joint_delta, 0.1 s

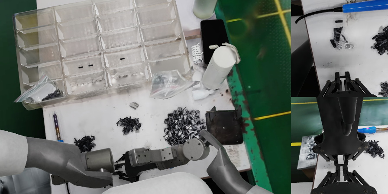R joints -11 18 -30 -94 -10 -2 55, 212 90 38, -1 93 -38, 100 1 0, 7. L joints -92 28 134 -123 94 -52 -17, 212 109 37, 0 1 -100, 100 0 0, 13. Camera 105 17 1117, 28 -5 -96, -19 -98 0

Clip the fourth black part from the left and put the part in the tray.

R499504502499503498502513 L500500500500499501500487
